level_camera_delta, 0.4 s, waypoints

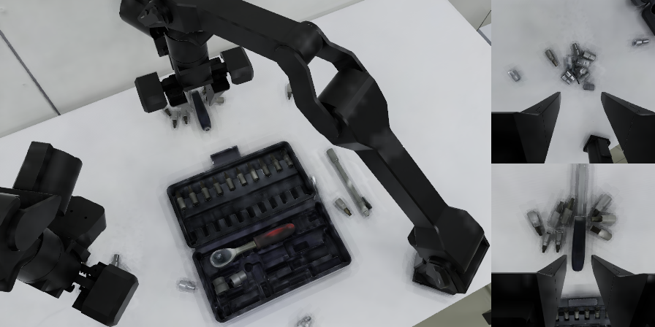R -81 655 431, 3 100 -1, 94 -2 35, 31. L -225 602 110, -1 100 -2, 91 0 -41, 50. Camera 703, 0 90 43, 100 0 0

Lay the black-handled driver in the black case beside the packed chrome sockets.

R500535503500501500499 L500500500500500500499
